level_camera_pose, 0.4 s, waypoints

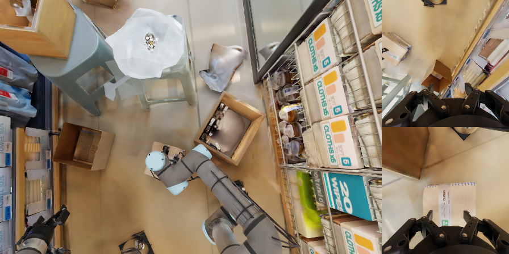R -141 1192 -7, -1 100 0, -32 0 -95, 87. L -531 916 -204, -22 88 42, -89 -1 -45, 88. Camera 1341, 0 99 14, 100 0 0
R465798248499600500468500405087 L367729199478588542411499455088

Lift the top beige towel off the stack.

R463801245501600500471500404087
